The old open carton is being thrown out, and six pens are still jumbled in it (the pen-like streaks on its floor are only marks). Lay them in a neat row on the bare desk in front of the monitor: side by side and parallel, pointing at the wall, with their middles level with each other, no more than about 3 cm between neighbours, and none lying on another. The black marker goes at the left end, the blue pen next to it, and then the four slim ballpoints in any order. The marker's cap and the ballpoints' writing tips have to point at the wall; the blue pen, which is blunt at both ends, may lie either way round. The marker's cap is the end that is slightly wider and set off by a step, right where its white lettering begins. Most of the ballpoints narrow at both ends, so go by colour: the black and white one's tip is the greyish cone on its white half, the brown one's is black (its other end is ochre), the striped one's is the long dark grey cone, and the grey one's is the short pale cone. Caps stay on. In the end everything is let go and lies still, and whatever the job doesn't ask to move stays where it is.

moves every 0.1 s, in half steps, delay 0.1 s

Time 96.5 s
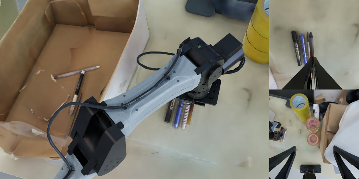C565 R593636315502587550600501493098 L517701333497599512596506474007

L524558504501500488494
L522552505501502488494
L522536505501502488494
L521526503501502488494
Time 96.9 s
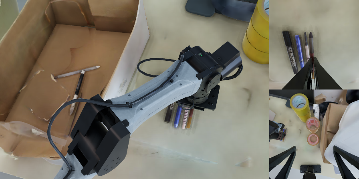C565 R593636315502587550600501493098 L517709334497599512596506474007

L519526502500502491494
L514530498498502492494
L514528498499502494494
L512526497499502494494
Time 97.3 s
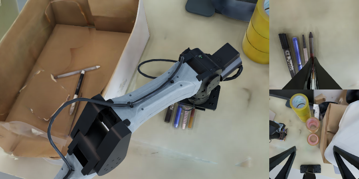C565 R593636315502587550600501493098 L518710334499599513596505474007

L514520498499502494494
L511512495497502495494
L508504494
L508504494
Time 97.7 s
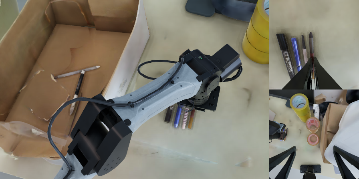C565 R593636315502587550600501493098 L518711334499599513596504474007

L511504495497502495494
L511504495497502495494
L511504495497502495494
L511504495497502495494
L511504495497502495494
L509504496
L508504498
L506504499
L506504499
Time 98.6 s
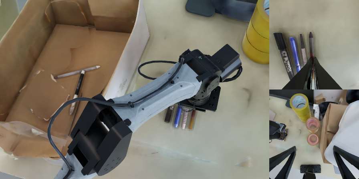C565 R593636315502587550600501493098 L519711334500599512596503473007

L504504500
L504504500
L504504500
L504504500
L504504500
L504504498
L502504499
L499504498
L499504498
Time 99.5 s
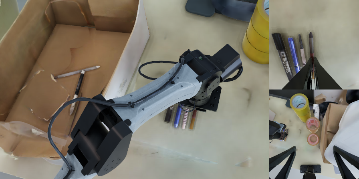C565 R593636315502587550600501493098 L519711334501599512596502473007

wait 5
L497502499500500500514
L499502498500500500509
L497500499500500500507
hold
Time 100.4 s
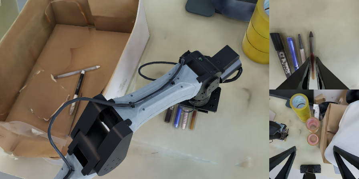C565 R593636315502587550600501493098 L519712334501599512596502473017

hold
hold
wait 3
L500470500
L500444500503500496500
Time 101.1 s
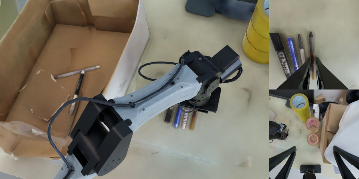C565 R593636315502587550600501493098 L519712333501599512596502473016

L499398503507506492500
L498356505510512489500
L502360508511512486500
L493342512513516485500
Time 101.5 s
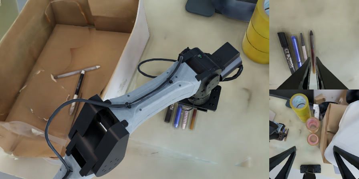C565 R593636315502587550600501493098 L519706333502599513595501470016

L474346510510520489500
L453344513511526490500
L434338520513528490500
L443372516510520493500
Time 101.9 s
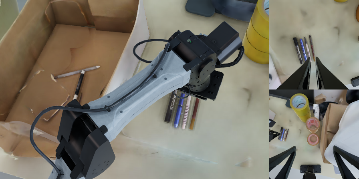C565 R593636315502587550600501493098 L518687335510598517591498459016

L436376519512522492500
L427384519513528494500
L403386523515532495500
L385378534519532493500
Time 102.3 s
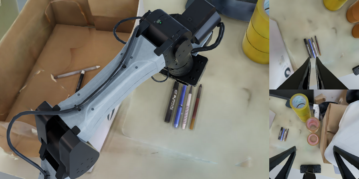C565 R593636315502587550600501493098 L509673339515597520586497449016

L386392531520532495500
L399420521515532499500
L412448515511532504500
L416466515510530507500
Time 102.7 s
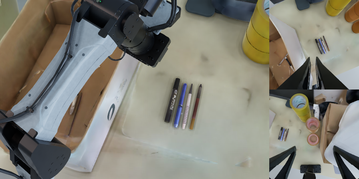C565 R593636315502587550600501493098 L491658346520594527579501439016

L413468517510530507500
L409464518511528506500
L410460520514528502500
L409466518512526503500
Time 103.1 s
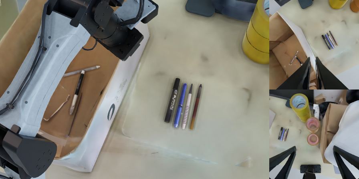C565 R593636315502587550600501493098 L478657350518595527571506430016

L412468519513526505500
L441470515512522501500
L440478513510522502500
L435484513508524503500
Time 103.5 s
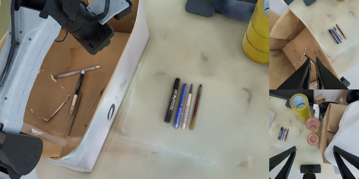C565 R593636315502587550600501493098 L465656355518594528563511423016

L420488518509524505500
L438484514510518502500
L448500507504518503500
L454512506499518503500
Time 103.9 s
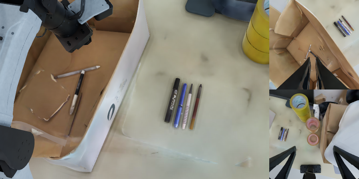C565 R593636315502587550600501493098 L453658358516595527556513419016

L449522509495520504500
L438534514491518504500
L436552514486520504500
L439572515482522504500
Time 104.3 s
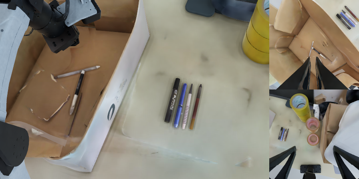C565 R593636315502587550600501493098 L445661359515596525549515414016

L441578515479524503500
L450582517483524501500
L459584521487526500500
L465584525491524500500
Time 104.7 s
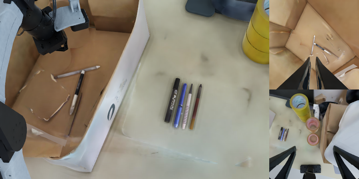C565 R593636315502587550600501493098 L435672362514598515540509409016

L479562525495518498500
L483564521494516496500
L489566514494516496500
L489570510489514496500
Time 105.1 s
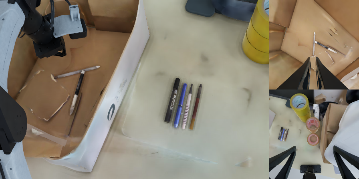C565 R593636315502587550600501493098 L431682364514598511530506405016

L490570507489512496500
L491558509491508495500
L497546504493506494500
L502536504495504494500
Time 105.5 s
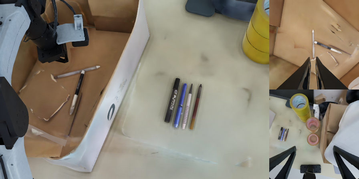C565 R593636315502587550600501493098 L430690365514599506524502403016

L505534502493502494500
L507534501493500494500
L508532498494500496500
L506520495493500494500
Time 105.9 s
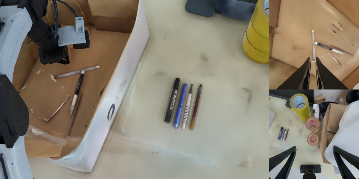C565 R593636315502587550600501493098 L431693365515599505522502403016

L505506496491500495500
L505502497494500496500
L505502497494498496500
L505502496494498496500
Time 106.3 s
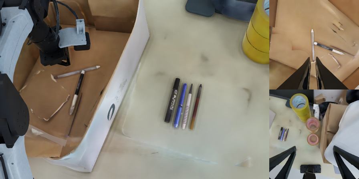C565 R593636315502587550600501493098 L431694365515599504522501403016

L505502496494498496500
L505502496494498496500
L505502496494498496500
L505502496494498496500
L505502496494498496500
L503500496494498496500
hold
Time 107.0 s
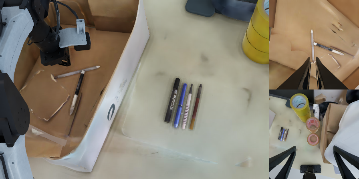C565 R593636315502587550600501493098 L431695365516599503522500402016

hold
hold
hold
hold
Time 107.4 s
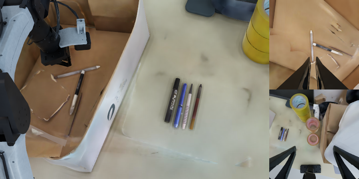C565 R593636315502587550600501493098 L431694364517599502522498403016

hold
hold
hold
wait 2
L488528503502498504515
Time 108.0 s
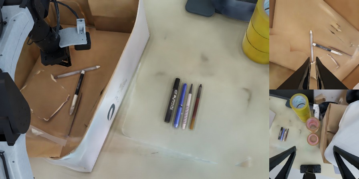C565 R593636315502587550600501493098 L432694364517599501522498403016

L477556507503498505515
L467578509504496509508
L466570512506496508500
L470564516511498508500
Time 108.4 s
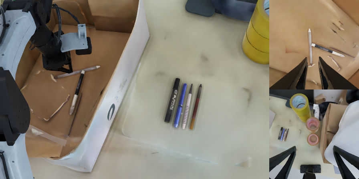C565 R593636315502587550600501493098 L431701363517599500523496403031

L476558515511500508500
L481552511511500508500
L485544511509502509500
L487538510509502509500
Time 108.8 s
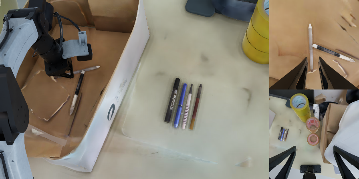C565 R593636315502587550600501493098 L429708363517599501524497403031

L489534510509502509500
L491536504507504510500
L498520501504504505500
L504504503503502501500
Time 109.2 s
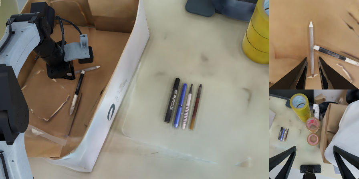C565 R593636315502587550600501493098 L429711364516599503524499403031

L503504501
L503504501
L503504501
L503504501
L503504501
L503504501
L501504502
L501504502
L503506501
L501504502
L501504502
L501504502
L501506502
L501504502503502501470
L503504501503502501470
L501504493498502501488
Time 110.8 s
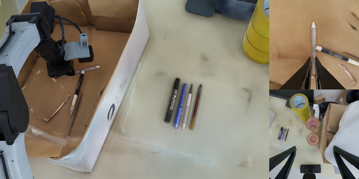C565 R593636315502587550600501493098 L429711365516599505524501403009

L502504490498502501495
L502504490498502501495
L502504490498502501495
L502484495
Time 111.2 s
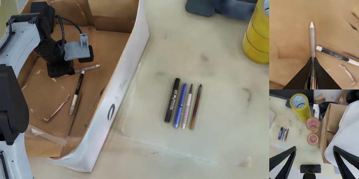C565 R593636315502587550600501493098 L429711365516599505524501403007

L502466499
L502438504
L500410509496504500495
L497400512
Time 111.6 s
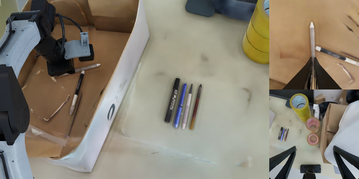C565 R593636315502587550600501493098 L430707366516599506523502403007

L495410503492502502494
L494444487487500500495
L492470484485500501495
L493486481487500500495
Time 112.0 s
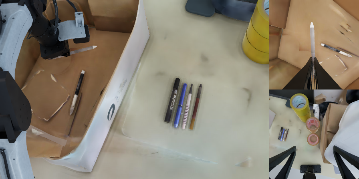C565 R593636315502587550600501493098 L430693371516598509523505403007

L493492486489500501495
L494492487492500502494
L495492494
L493492494
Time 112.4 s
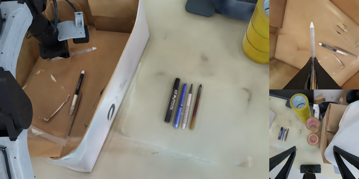C565 R593636315502587550600501493098 L430693369516599505523502403007

L494492496
L494492496
L494492496
L494492496
L494492496
L494492496
L494492496
L494494496
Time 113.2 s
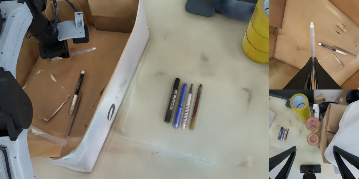C565 R593636315502587550600501493098 L430693369516599505523501403007

L494496496
L495496498
L495496498
L493496499
L495496498
L495496498
L495496498
L495496498
L495496498
L495496498
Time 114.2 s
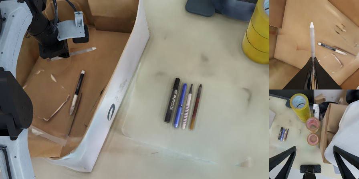C565 R593636315502587550600501493098 L430693369516599504523501403007

L495498498
L495500498
L495500498
L493500499
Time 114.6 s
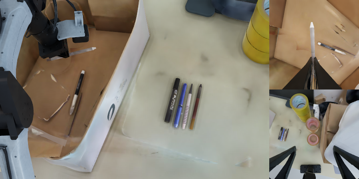C565 R593636315502587550600501493098 L430692369516599504523500403007

L497472499504494500494
L499444498509490500494
L514402493517480499494
L530364488526474499494
L554338475530468497495
L545362479525474497494
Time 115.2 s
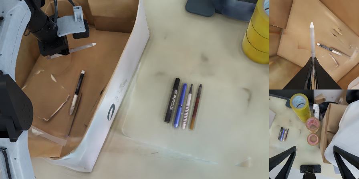C565 R593636315502587550600501493098 L433685368516598508529503404007

L550370474522470496494
L562392467517466494494
L579394456516460492494
L588398452517462490495
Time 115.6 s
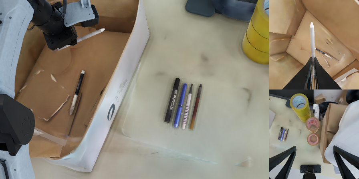C565 R593636315502587550600501493098 L444670364517597517539510409007

L583408455516462488495
L565428461513462490495
L536452474508468494495
L535464477506468493495
